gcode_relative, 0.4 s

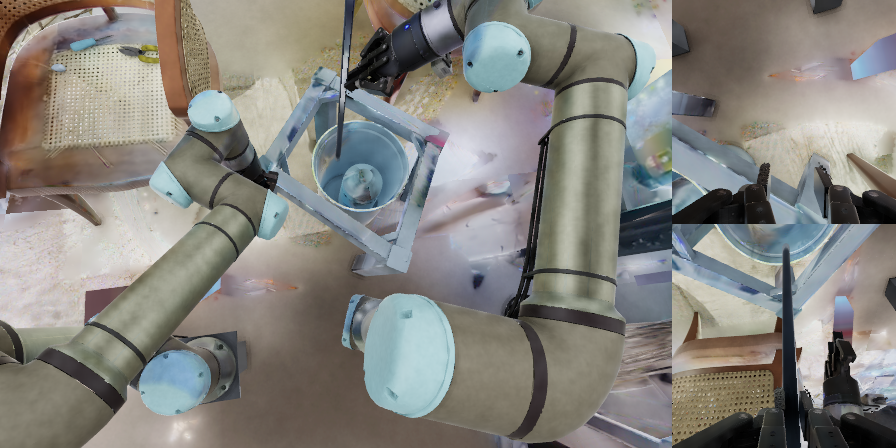R 502 -130 754, 9 66 -75, -99 14 0, 14. L 403 92 491, -9 -9 -99, 25 96 -11, 39. Camera 74 1 1334, 25 -10 -96, -14 -99 7

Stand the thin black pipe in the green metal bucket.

T1 G91 G1 X14.7 Y-3.6 Z-28.6 A0.0 B0.0 C0.0 S0.2
T2 G91 G1 X0.0 Y0.0 Z0.0 A0.0 B0.0 C0.0 S38.3
